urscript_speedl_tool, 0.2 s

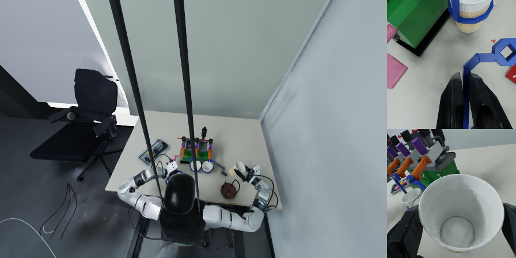R 298 835 379, -58 18 79, 80 32 51, 69. L -87 924 391, 59 72 36, 47 6 -88, 7. Camera 1026, 2 77 63, 100 -2 0

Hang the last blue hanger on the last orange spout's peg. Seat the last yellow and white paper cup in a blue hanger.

speedl(in_tool([0.020, -0.200, 0.110, 0.50, -0.04, 0.16]), a=5) # right
rq_move(46) # right
speedl(in_tool([0.131, 0.017, 0.005, 0.35, 1.14, -0.29]), a=5) # left
rq_move(255) # left
